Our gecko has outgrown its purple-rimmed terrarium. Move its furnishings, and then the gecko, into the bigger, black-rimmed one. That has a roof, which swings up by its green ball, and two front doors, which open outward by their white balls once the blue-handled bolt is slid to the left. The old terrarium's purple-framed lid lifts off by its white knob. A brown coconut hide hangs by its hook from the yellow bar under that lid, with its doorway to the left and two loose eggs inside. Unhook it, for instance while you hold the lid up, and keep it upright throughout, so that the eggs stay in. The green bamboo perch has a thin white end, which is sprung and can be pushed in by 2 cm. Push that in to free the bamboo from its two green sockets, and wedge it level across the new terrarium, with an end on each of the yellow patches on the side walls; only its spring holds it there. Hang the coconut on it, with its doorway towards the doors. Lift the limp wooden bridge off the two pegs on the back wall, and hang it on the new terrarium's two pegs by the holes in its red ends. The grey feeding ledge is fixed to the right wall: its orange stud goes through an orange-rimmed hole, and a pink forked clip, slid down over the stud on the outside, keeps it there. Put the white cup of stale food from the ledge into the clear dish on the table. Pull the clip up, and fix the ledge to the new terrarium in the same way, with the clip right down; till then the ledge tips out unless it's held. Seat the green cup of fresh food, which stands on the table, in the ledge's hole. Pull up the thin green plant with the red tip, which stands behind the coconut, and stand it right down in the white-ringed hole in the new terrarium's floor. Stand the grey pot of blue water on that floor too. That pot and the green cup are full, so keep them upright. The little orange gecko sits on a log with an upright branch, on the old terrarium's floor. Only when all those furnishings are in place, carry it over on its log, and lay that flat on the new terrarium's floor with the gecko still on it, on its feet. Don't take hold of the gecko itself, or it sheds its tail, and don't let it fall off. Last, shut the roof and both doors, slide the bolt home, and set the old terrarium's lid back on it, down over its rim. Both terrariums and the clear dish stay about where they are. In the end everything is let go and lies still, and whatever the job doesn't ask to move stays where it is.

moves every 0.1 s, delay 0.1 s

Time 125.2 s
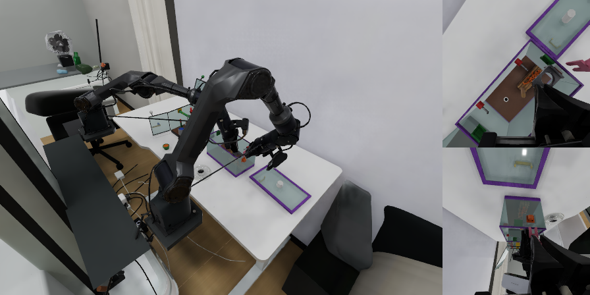C538 R527628409459574553426507433009 L516638425534594499485505401010

R503496499 L503495504506506502491
R502497499 L502496503504504499491
L502497502502503498491
L502497502502502498491
L502497502
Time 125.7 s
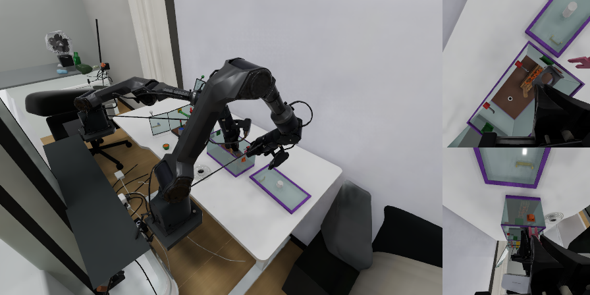C538 R528627408459574553426507433009 L517637425532595502480509402010

L502497502
L502498502
L502498502
L502498502
L502498501
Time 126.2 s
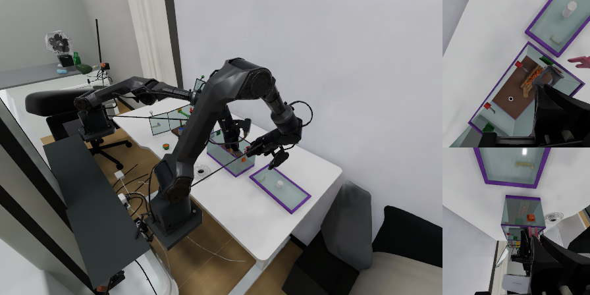C538 R528627408459574553426507433009 L517637425533594503479510403010

L501498501
L501499501
L501499501
L501499501
L501499501
L501499501
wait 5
L500498503500500501491
L499498506
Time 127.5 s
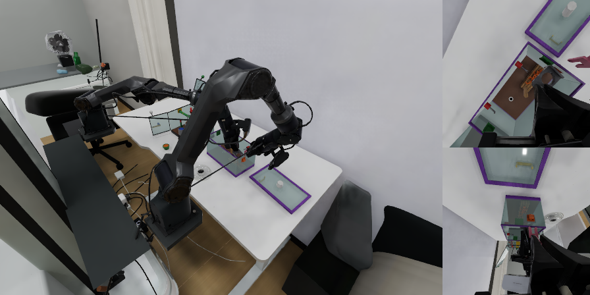C538 R528627408459574553426507433009 L517637425533594503479510403010

L497498507
L495499508
L494499509
L492499510499500502491
L493500508
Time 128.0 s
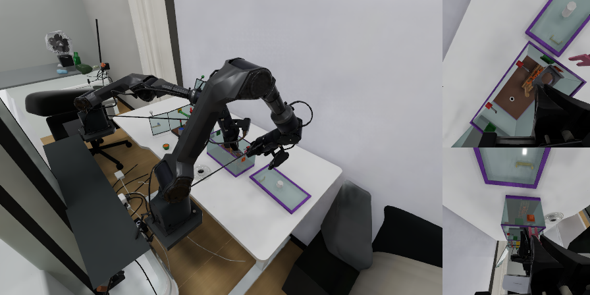C538 R528627408459574553426507433009 L516637427534594503477511403010

L495501505
L496501502
L497501501
L497502500
L497502500
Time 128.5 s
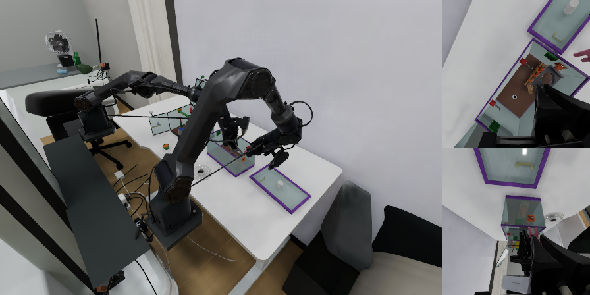C538 R528627408459574553426507433009 L516636428534594503477511403010

L497502499
L496503497
L496502497
L496502496
L497502497
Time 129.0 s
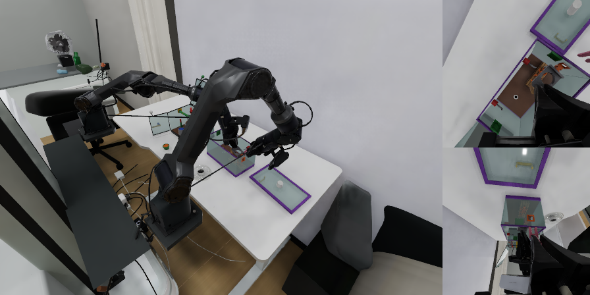C538 R528627408459574553426507433009 L516636430534594502479510403010

L497503498
L497502498
L499502498
L499502498
hold
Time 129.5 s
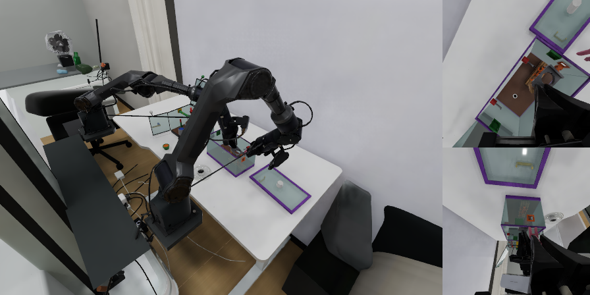C538 R528627408459574553426507433009 L515636429532595502478510403010

hold
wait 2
R498481501 L498482502
R497463502 L496464503
R494448503502500498492 L495448504
R492444504505500497492 L495440505
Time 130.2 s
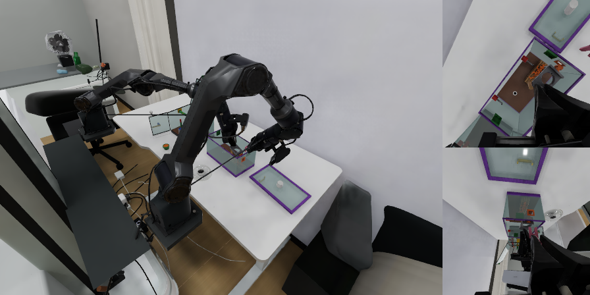C538 R528617409461574554425509434009 L514629429531595503479510403010

R481454514503499499492 L485449514499500498491
R469466523 L474461525498500498491
R457482534497499504492 L464481536497500497491
R452492540496498505492 L461495544497499496491
R452499542497499504492 L460501546497499495491
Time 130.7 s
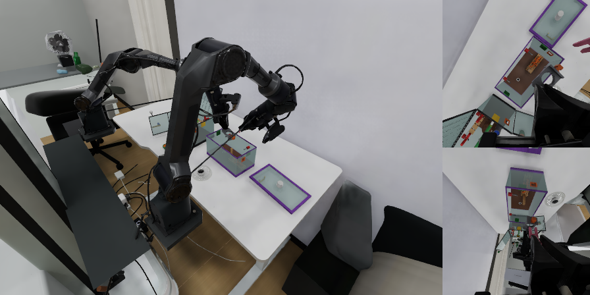C538 R517603418459574554427510432009 L501615438531595500480506402010

R454501544 L460501545496499494491
R456499545 L460500545496500494491
R455499545500501501492 L460499544497500494491
R455499545 L459500544497500494491
R456499546 L458500544497499495491
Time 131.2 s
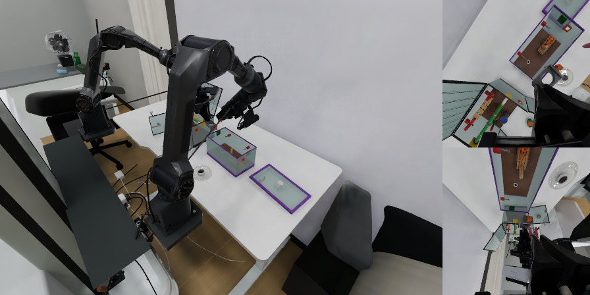C538 R498602435457574551429507430009 L482616456535593494483500402010

R456501547501501501492 L458500544497500495491
R456503546 L457501544498499495491
R455502546 L457501545498500495491
R455502546500501501492 L456501544498499495491
R460509541 L461507539499500496491
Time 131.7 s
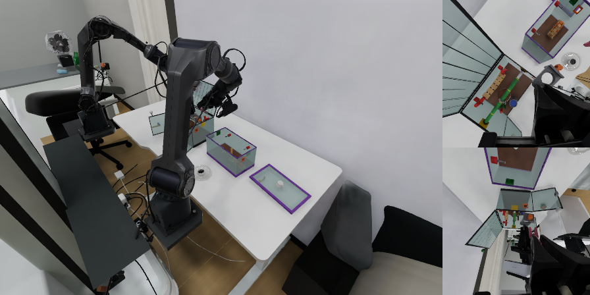C538 R479601453455573551430507429009 L463617473540591489485495401010

R466517535 L466513534500500497491
R483529521 L482523520
R496536509 L495529508
R503539502 L503534500
R506541498 L505537497
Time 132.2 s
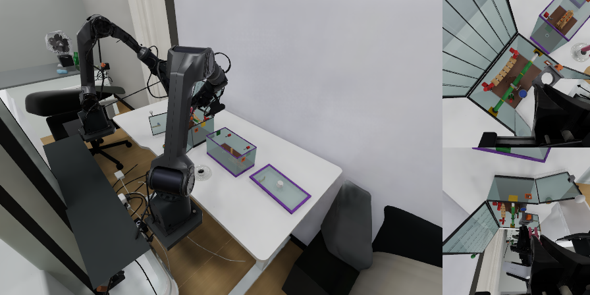C538 R470609461455573551431507428009 L456625481543590489486494401010

R508540497 L505535496
R508537496 L505533496
R507529497 L503525497
R505522497 L501518498
R503515498 L499511499
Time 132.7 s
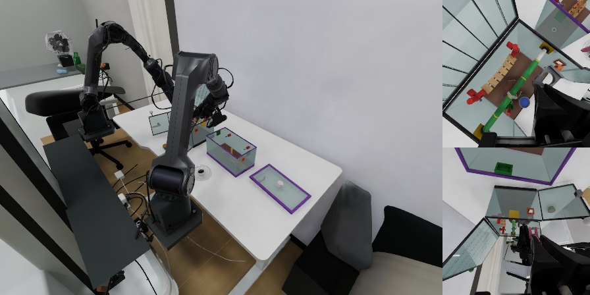C538 R473620460455573552430508429009 L459635479543590490486495401010

R502511498 L498507499
R502510498 L497505499
R502510498 L497505499
R502510498 L497505499
R502510498 L497505499
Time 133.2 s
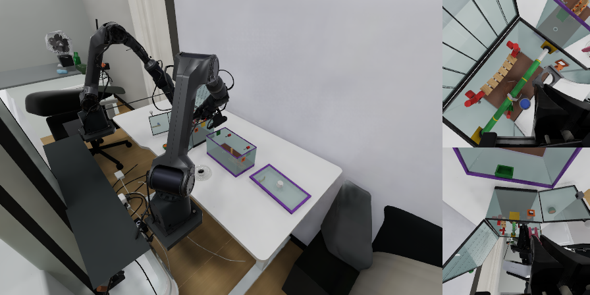C538 R473621460455573552430508429009 L459636479543589490486495401010

R501508498 L497504499
R501504499 L498503499
hold
hold
hold
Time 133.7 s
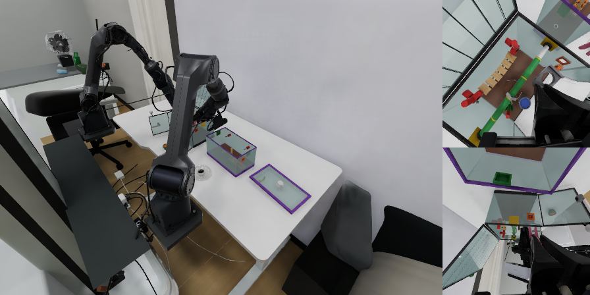C538 R473623460456574551429507430009 L458637479543590490485496401010

hold
R499505501499500501492 L502499500499500499491
R499510501498501503492 L504498499
R499513502498501503492 L504498499498500499491
R499511503 L504497499
R499506504 L504497499
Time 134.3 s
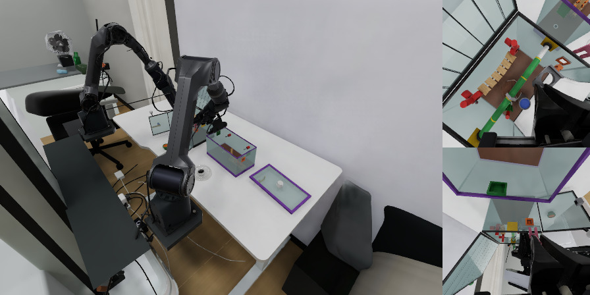C538 R473628459455574549428503430009 L458638479543590489485495401010

R499502505 L504497500
R500499505 L504497500
R500497505 L504497500
R500496505 L503497500
R500496505 L502498500
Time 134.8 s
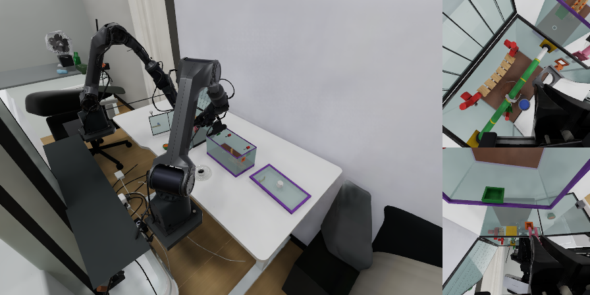C538 R473629459454574549428502430009 L459637479543589488485494401010

R500496505
R500496504
R500498502
hold
hold
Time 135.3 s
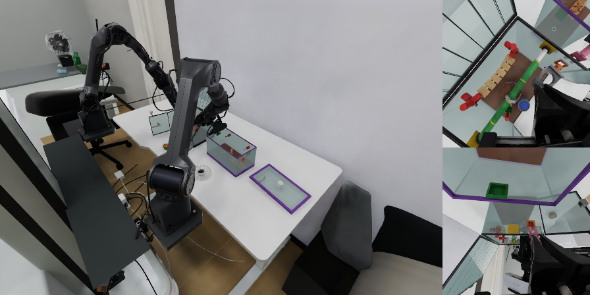C538 R473628460455574550428504430009 L459637479543589488485494401010

hold
L501500499
L503499497
L504499496
L504499495
L503499496
L502500497
L502498497503500502491
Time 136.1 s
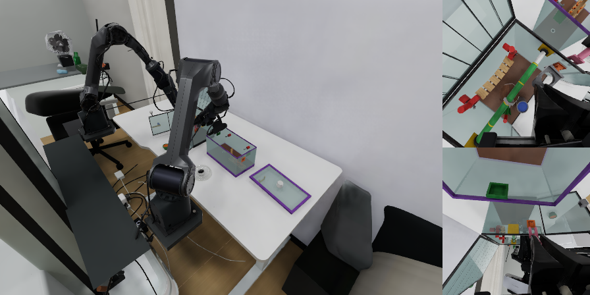C538 R473628460455574550428504430009 L460637477543589488486493401010

L502497497506500504491
L502495497509500505491
L501494497510500506491
L501494497510500506491
L501494497509500506491
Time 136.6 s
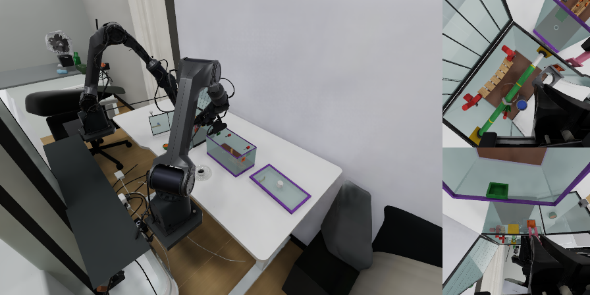C538 R473628460455574550428504430009 L461635476537593497487502401010

L501496497507501504491
L501498497504501502491
L501499497
L501500496
R500500501 L502500497
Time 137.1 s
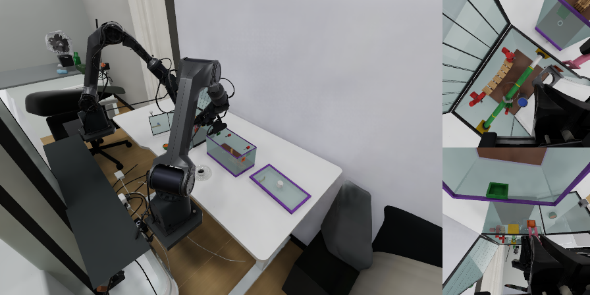C538 R473628460455574550428504430009 L462634476534594502487507401010

R499501501501499500492 L503499499
R499502501 L503498500
R499503501 L502499500
R499503501
R499502500500499500492
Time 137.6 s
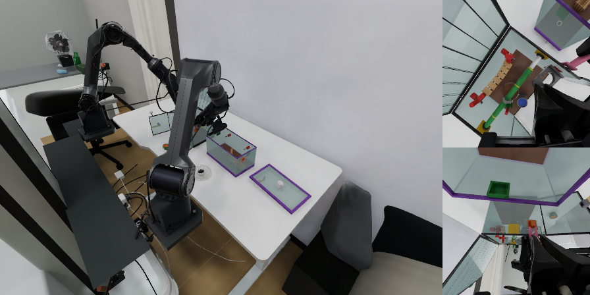C538 R473629461454573551429504430009 L462634476533594501485507401010

L501501499498497497491
L500502498495493495491
L499503498494491494491
L499503499495490494491
L499502500497493495491
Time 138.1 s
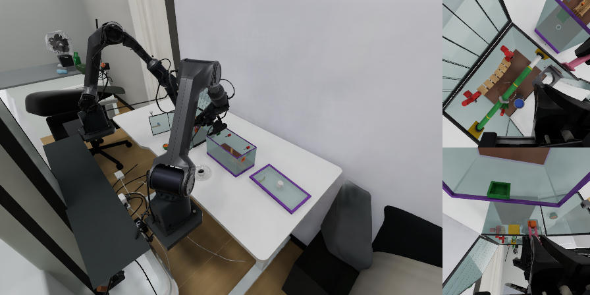C538 R473629461454573551429505430009 L461635475537593498494500400010

L500501500498495496491
L499500500500498498491
L499500500
hold
hold
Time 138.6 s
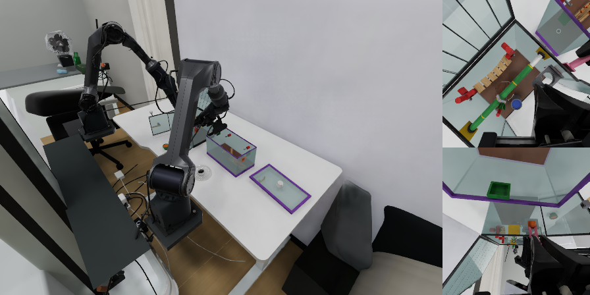C538 R473629461454573551429505429009 L461635474539592497497499400010

hold
hold
hold
hold
hold
hold
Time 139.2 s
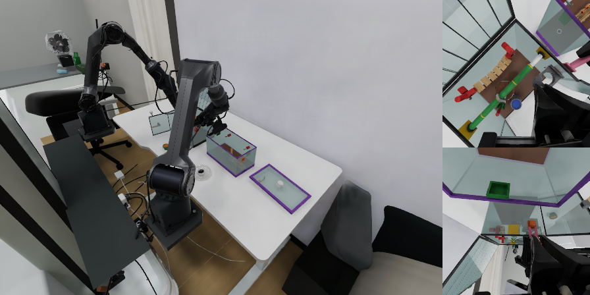C538 R473629461454573550429504429009 L461636474539592498498499400010

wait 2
R500502500
R499504500
R499505500
R499506501500500501492
R500507501
R500507501
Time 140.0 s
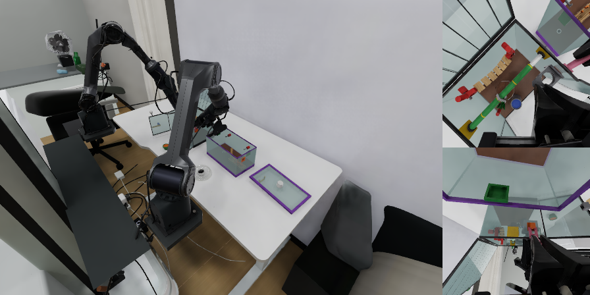C538 R473631461453573550430504429009 L461635474539592498497499400010

R499507500
R500507500
R500508500
R501508500
R500507500
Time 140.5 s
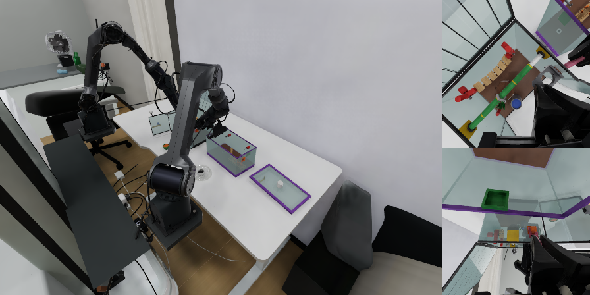C538 R473633461453573550430504429009 L461635474539592498497499400010

R500505500
R500504500
R500504500
R500504500
R500503500
R501503500
R500503500
R500503500
R500503500
R500503500500501500516
R501503500500501500516
R501503500500501500512
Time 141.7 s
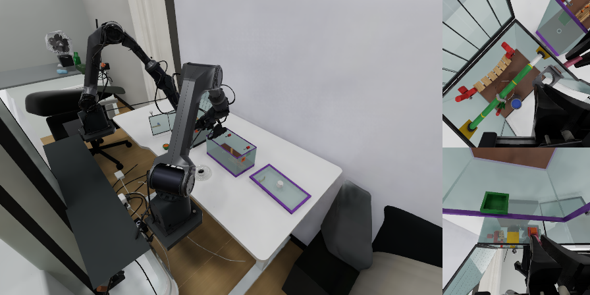C538 R473635461453572550430504429022 L461635474539592498497499400010

hold
hold
hold
hold
R507489491 L500500499500500500514
R515480484 L500500499500500500512
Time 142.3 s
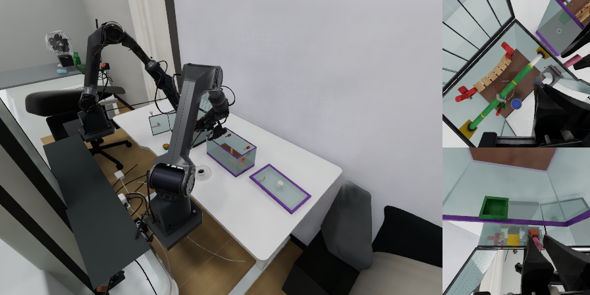C538 R473635460453573550429503429023 L461635474539592498497499400012

R530470473500499499500 L500500500500500500508
R542464465500498498500
R551471458500490493500
R554481455499483487500
R556492452499476482506 L490484496501503503505
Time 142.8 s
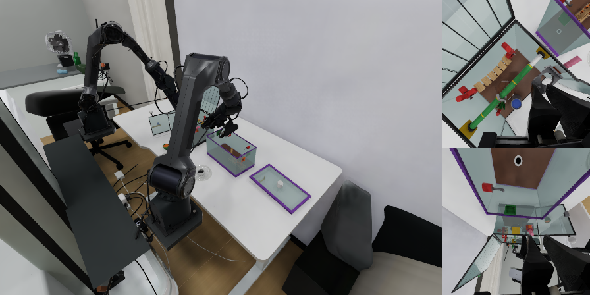C538 R489624448455575548434509425023 L461635474539592498497499400021

R558497452499472478506 L479468493502506506505
R560498454500470475506 L460474482504516515517
R561497456500469475500 L443492471505525524515
R562497456500469474505 L434507464507530530522
R563497456499469474500 L431512464508531532515
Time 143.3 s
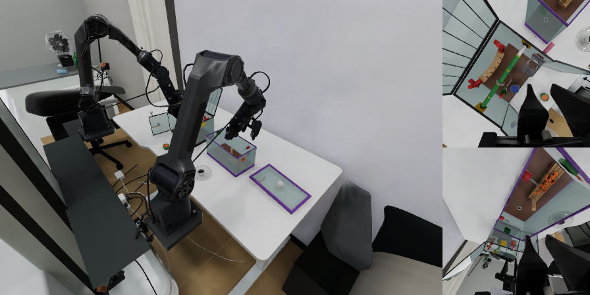C538 R512625429466589531473523406033 L448627467522598497474503404046

R563497455499469474505 L441526471508526528515
R564496455499469474500 L450540478507522523509
R565496456499469474506 L468551488505513515505
R567496457500470473500 L482556495503507508500
R568497457500470473505 L494544499501502503500
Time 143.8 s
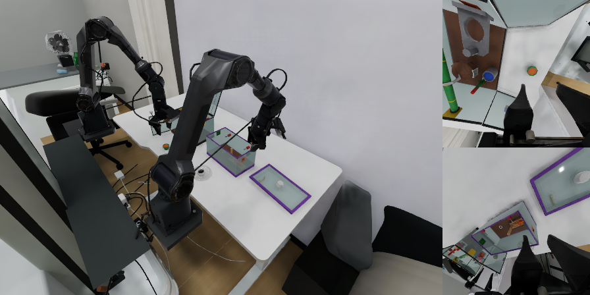C538 R536626411485597520522523405041 L431641459494600503448500414061

R567497455500470472500 L497531500
R561509457499472474505 L497516499
R557520461499474476500 L496509500
R539535475499482484500 L495505500
R523548485499490491500 L495504500
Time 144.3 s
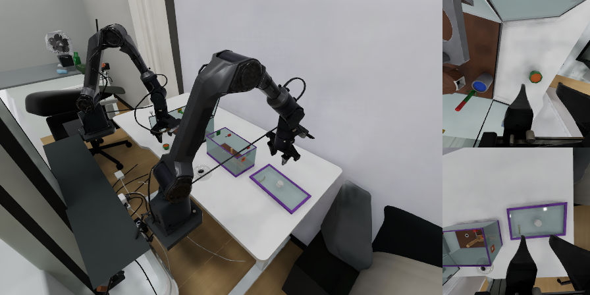C538 R559631396510597520560510421047 L431648459495600503448500415061

R510541493499496496500 L495504500
R505529497 L495504500
R505513498 L495504500
R505505499 L496502500
R504502498 L497501500
